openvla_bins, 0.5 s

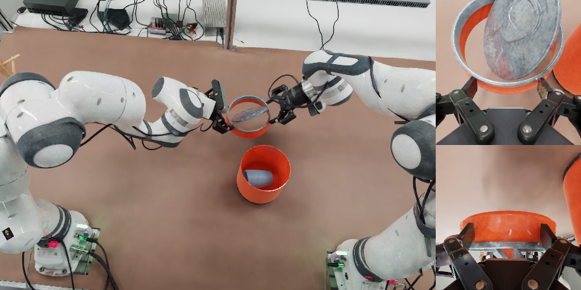R 195 -125 1132, -72 39 58, 15 89 -42, 84. L 46 -101 1125, 65 21 73, 18 89 -42, 84. Camera 1124, 2 -45 -90

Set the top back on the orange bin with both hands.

138 140 74 128 128 128 255 138 141 74 129 128 128 255
